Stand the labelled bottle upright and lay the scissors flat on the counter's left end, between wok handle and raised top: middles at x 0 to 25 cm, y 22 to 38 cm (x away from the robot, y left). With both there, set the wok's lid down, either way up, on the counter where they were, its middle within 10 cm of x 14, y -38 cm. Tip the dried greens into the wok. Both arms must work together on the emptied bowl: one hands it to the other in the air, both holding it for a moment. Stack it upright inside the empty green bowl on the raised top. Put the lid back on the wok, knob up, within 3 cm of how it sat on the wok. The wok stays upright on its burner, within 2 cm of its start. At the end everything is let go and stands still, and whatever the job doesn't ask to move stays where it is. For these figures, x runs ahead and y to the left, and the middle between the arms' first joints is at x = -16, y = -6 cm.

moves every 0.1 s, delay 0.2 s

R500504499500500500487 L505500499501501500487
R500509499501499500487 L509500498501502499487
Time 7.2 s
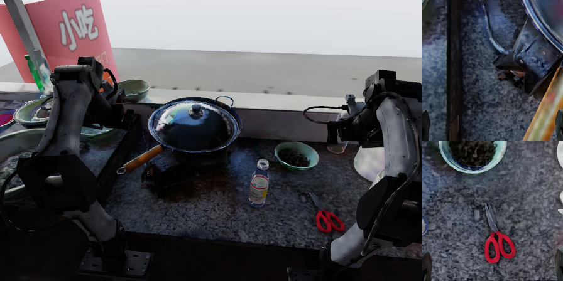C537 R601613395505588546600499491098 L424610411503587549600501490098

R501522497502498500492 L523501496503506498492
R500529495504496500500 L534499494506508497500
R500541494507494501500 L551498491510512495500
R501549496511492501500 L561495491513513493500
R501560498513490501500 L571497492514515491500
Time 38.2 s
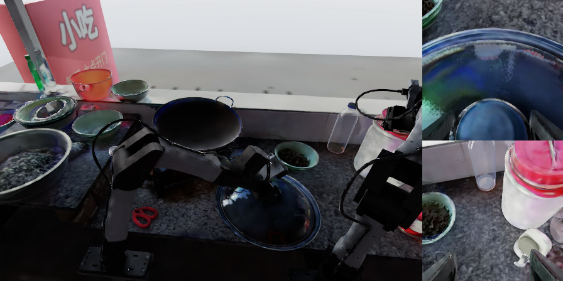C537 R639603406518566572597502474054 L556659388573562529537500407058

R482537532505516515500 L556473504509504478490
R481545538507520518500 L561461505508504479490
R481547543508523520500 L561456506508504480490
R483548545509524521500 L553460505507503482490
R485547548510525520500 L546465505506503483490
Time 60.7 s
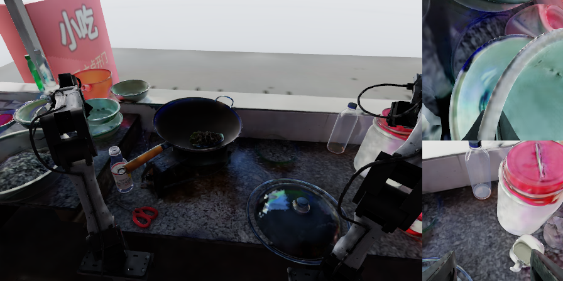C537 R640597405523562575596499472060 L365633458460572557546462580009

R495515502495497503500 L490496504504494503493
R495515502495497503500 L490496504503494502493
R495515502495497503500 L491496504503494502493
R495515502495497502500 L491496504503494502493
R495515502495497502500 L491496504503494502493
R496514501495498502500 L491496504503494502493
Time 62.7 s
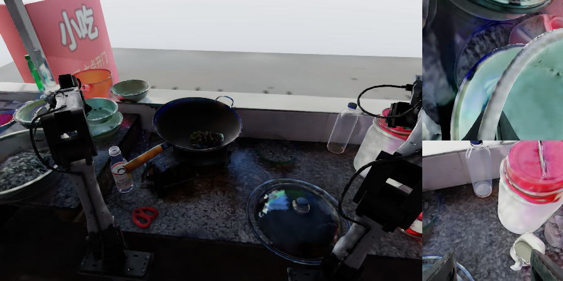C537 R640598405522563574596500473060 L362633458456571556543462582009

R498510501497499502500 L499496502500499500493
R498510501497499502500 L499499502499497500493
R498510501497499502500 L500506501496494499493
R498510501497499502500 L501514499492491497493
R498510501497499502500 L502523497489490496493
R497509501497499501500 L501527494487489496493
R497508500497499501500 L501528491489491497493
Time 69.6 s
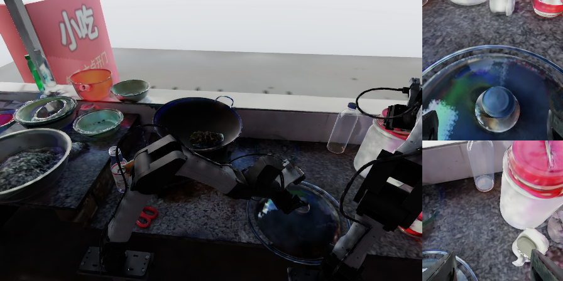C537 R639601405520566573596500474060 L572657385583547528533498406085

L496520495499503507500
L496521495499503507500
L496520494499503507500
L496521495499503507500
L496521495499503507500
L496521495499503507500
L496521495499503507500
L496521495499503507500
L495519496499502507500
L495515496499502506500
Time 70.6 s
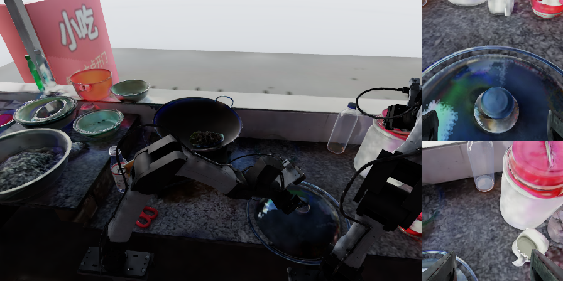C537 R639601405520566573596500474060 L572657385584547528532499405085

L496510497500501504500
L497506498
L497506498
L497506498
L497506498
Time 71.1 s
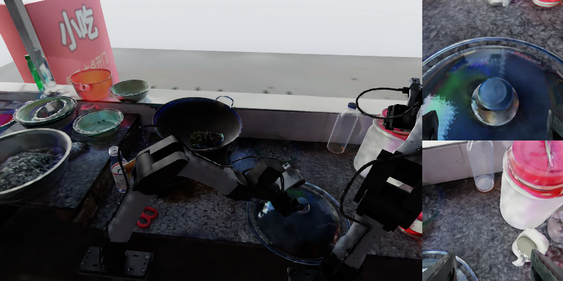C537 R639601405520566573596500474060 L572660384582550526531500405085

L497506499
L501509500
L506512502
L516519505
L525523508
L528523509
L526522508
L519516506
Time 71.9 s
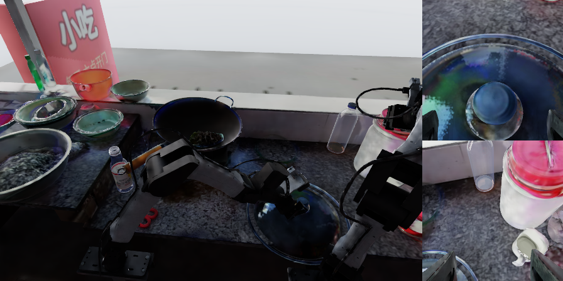C537 R639601405520566573596500474060 L577667385582552526530500405085

L514511505
L507505503500500500460
L504502502500500500460
L501500501500500500460
L501500501500500501463
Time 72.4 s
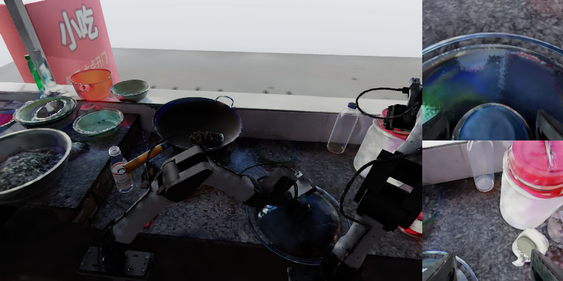C537 R639601405520566573596500474060 L584673387582552526530500405063

L501500501500500501463
L501500501500500500463
L500495501
L499490501501500499490
L499474501501500497490
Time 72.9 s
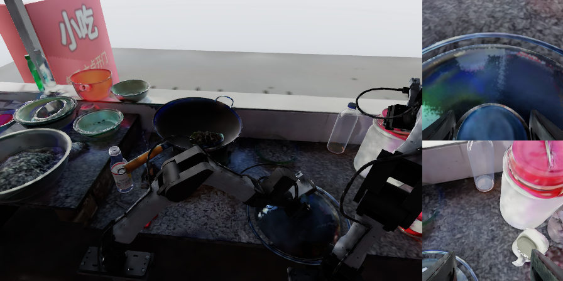C537 R639601405520566573596500474060 L584673387582552525530500405058

L498459500502500495490
L493435501503499493490
L488412503503498491490
L478387506504497490490
L473366511505496487490
L470352514506495484490
L466347519507494483490
L463352522507493484490
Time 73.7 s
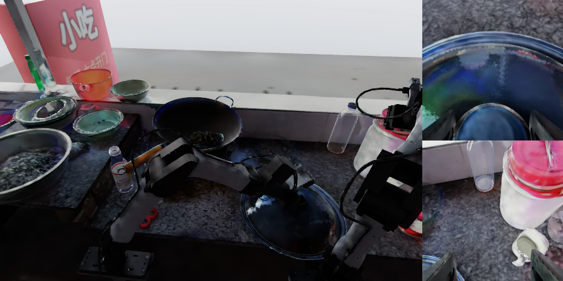C537 R639601405520566573596500474060 L577659386578558525530500405058

L462356521507493485490
L452368526507490487490
L443378531507488488490
L431399543508483490490
L425416553509480491490
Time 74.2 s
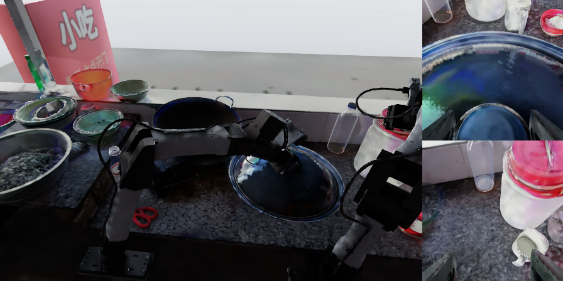C537 R639601405520566573596500474060 L564624394577555532538500407058

L422430559510477491490
L422438561512476491490
L423442560513476491490
L424444558513476492490
L425444558514476492490
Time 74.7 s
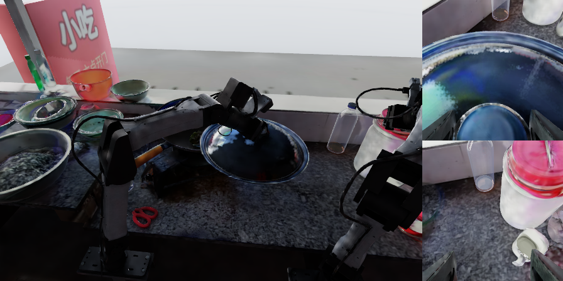C537 R639601405520566573596500474060 L539612418565557550560503420058

L425442557515477492490
L425440557517477493490
L425437557518477493490
L432442553518480493490
L440449550518484493490
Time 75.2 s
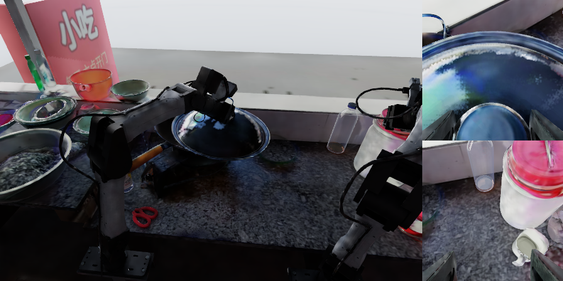C537 R639601405520566573596500474060 L509612445542558569582508443058

L455465543517490494490
L467477537516495494490
L482483527516499494490
L493485518515501493490
L501480513516502493490
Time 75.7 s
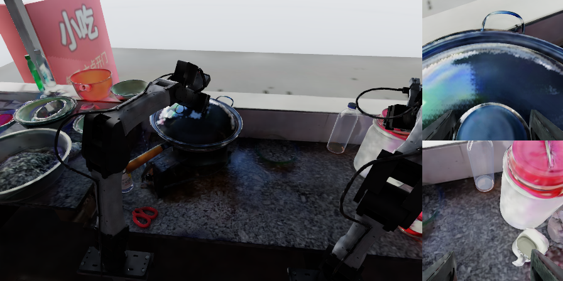C537 R639601405520566573596500474060 L488615460530557577590510457058

L504473511517501492490
L504468511518501493490
L502475508515500494490
L500483505509499496490
L500490504504499499490
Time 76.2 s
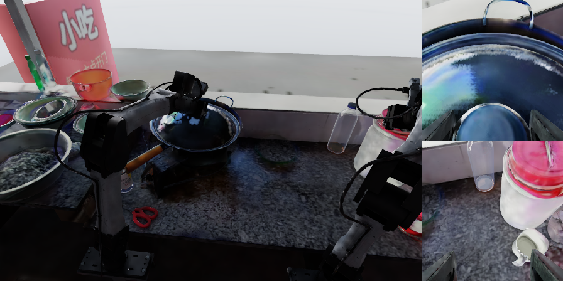C537 R639601405520566573596500474060 L489621462532555577589510456058

L499495503501498500490
L499499503499498500490
L498499503
L498498503
L498498503500498500528
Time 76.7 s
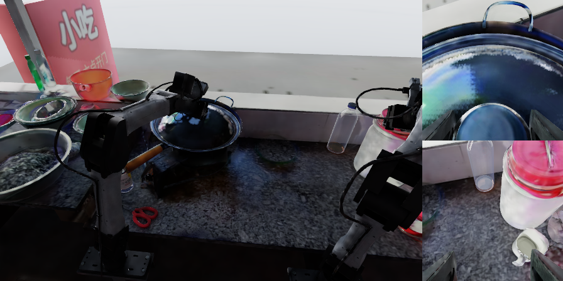C537 R639601405520566573596500474060 L489621462532554578589510456058

L498498503501499500528
L498498503501499500525
L497498502
L497497501
L497497501
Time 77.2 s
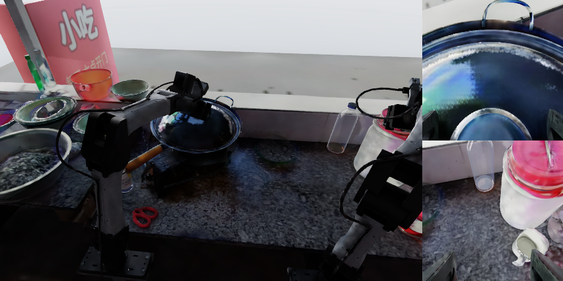C537 R639601405520566573596500474060 L489621463532555577589510456085

L498497501
L497492499
L496487497
L493474491
L491461484
L481448469499498499500
L471440455498497499500
L454446438496495498500
L443457428493494497500
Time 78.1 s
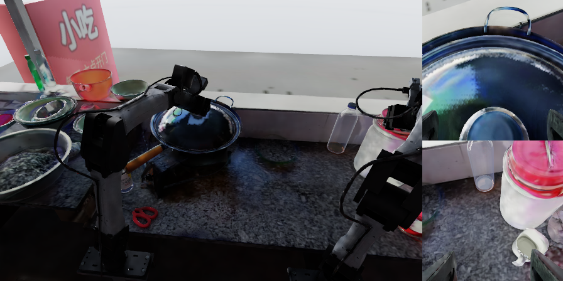C537 R639601405520566573596500474060 L488614460532556577589510456085

L435475426490492497500
L437494427486492498500
L450508437485494498500
L460513446485496498500
L472513459487497498500
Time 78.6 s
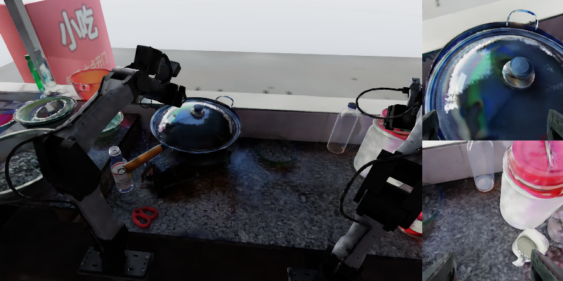C537 R639601405520566573596500474060 L466595438528557578593506463085

L481511468490498499500
L490509478493500499500
L494506484495500499500
L495504488497500499500
L496503490
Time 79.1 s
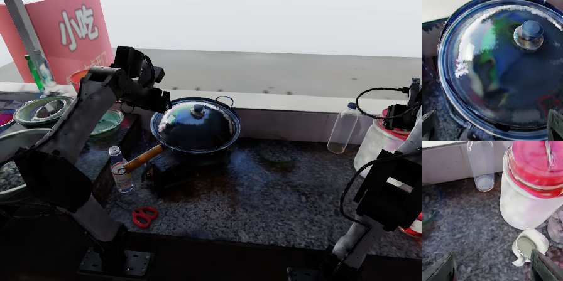C537 R639601405520566573596500474060 L457597427526564572594501465085

L496502491
L496501491
L496501491
L495501491
L495501491
L496501491
L496501491
L495501491
L495501491
L495501491
L496501491
L495501491
L496501492
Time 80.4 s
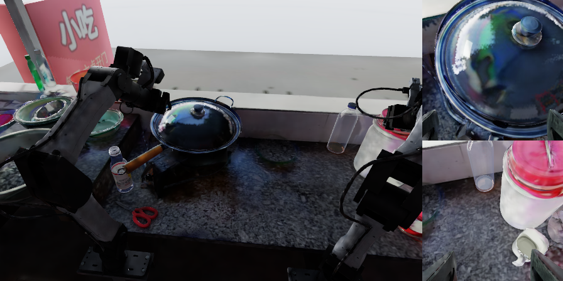C537 R639601405520566573596500474060 L457598427527565571594500465085

L497501494
L497502495
L497502495
L497502495
L497502495
L497502495
L497502495
L498501496
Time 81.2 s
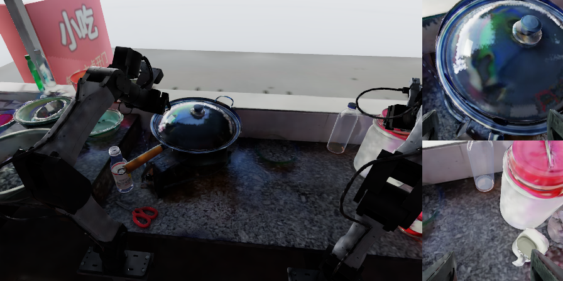C537 R639601405520566573596500474060 L456598426527565571594500465085

L499500497
hold
hold
hold
hold
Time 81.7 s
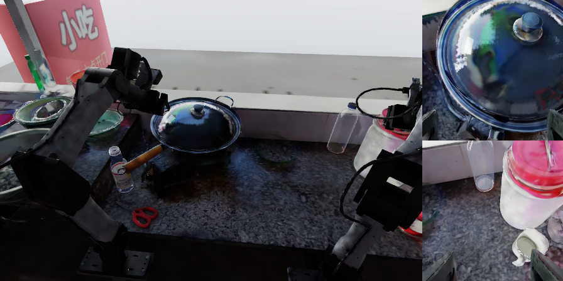C537 R639601405520566573596500474060 L456598425526566571594500465085

hold
hold
hold
hold
hold
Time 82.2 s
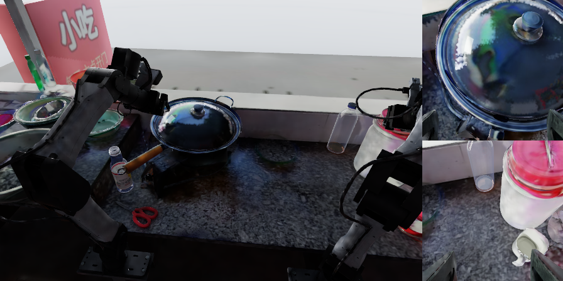C537 R639601405520566573596500474060 L456598425526566571594500465085

hold
hold
hold
hold
hold
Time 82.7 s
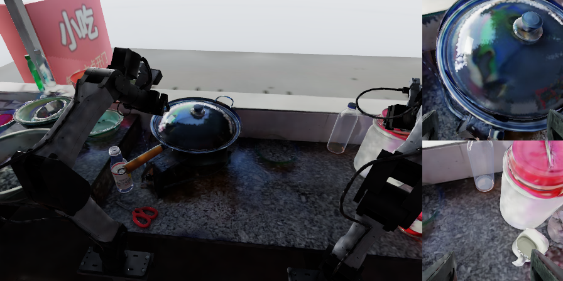C537 R639601405520566573596500474060 L456598425526566571594500465085

done
